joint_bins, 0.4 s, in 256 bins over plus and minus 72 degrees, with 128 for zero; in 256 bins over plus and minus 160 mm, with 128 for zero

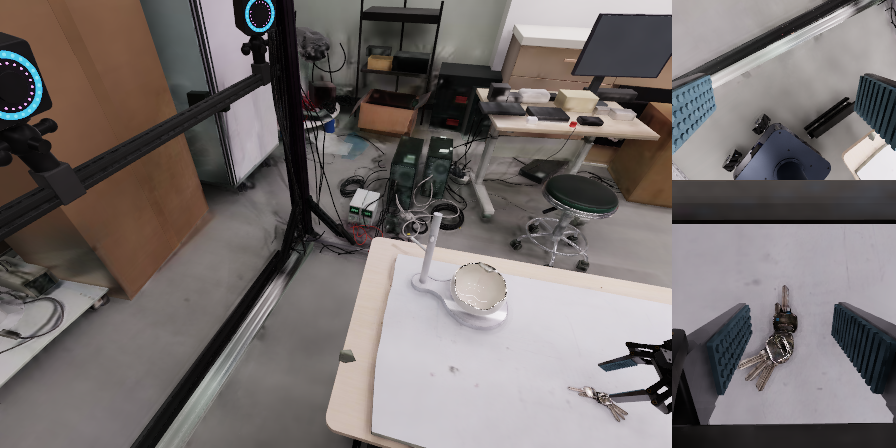R joints -37 -10 -77 143 69 -118, 378 -567 79, 15 55 -82, 96 -28 -1, 55. L joints -55 -3 -109 77 -125 119, 351 496 466, 30 -1 -95, 62 -76 20, 84. Torso joints 81. Base. Camera 105 1 753, 75 -1 -66, -2 -100 0

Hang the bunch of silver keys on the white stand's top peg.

127 129 128 128 127 128 134 128 128 128 128 128 128 255 128 128 128 128
